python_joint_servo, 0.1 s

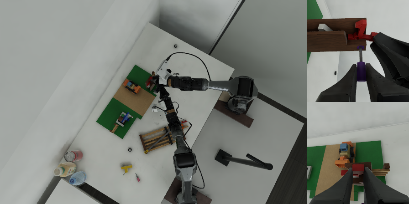R joints 20 99 -69 -24 18 46, 457 -157 163, 72 12 -68, -4 -98 -21, 15. L joints -52 131 -74 -13 -54 -84, 407 -153 128, 76 -65 0, -1 -1 100, 12. Camera 291 131 1440, 8 -14 -99, -86 -50 0
right.servo_j([0.356, 1.726, -1.198, -0.417, 0.315, 0.810])
right.gripper.move(0.015)
left.servo_j([-0.914, 2.286, -1.298, -0.232, -0.938, -1.464])
left.gripper.move(0.012)

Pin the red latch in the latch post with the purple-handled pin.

right.servo_j([0.359, 1.719, -1.197, -0.426, 0.314, 0.821])
right.gripper.move(0.000)
left.gripper.move(0.000)
